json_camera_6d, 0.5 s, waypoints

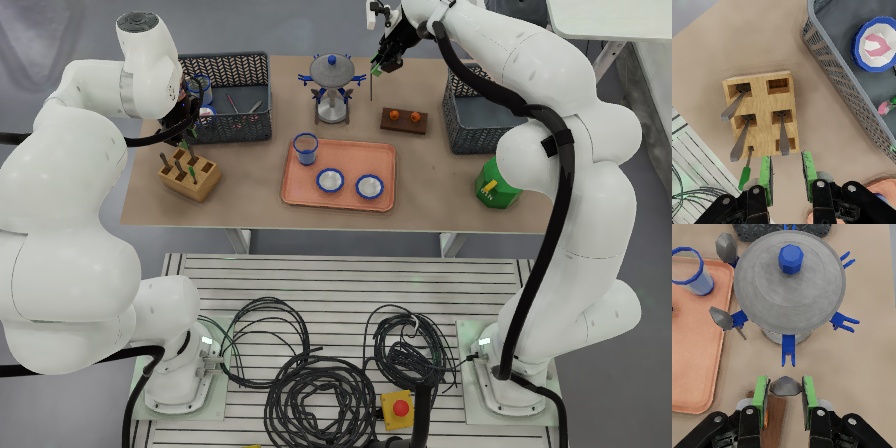R 105 -411 1179, -52 39 76, 0 -89 46, 28. L -357 -204 1085, -5 41 91, 47 -80 39, 27. Camera 1047, 1 -45 -89
{"right": {"position": [0.105, -0.411, 1.179], "rotation": [-0.853, -0.237, -0.466, -0.001, -0.890, 0.456], "gripper": 0.028}, "left": {"position": [-0.357, -0.204, 1.085], "rotation": [-0.883, -0.443, 0.154, 0.466, -0.796, 0.386], "gripper": 0.027}}

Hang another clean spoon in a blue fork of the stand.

{"right": {"position": [0.104, -0.412, 1.182], "rotation": [-0.859, -0.225, -0.459, -0.009, -0.891, 0.453], "gripper": 0.000}, "left": {"position": [-0.362, -0.204, 1.087], "rotation": [-0.882, -0.449, 0.140, 0.466, -0.791, 0.398], "gripper": 0.026}}
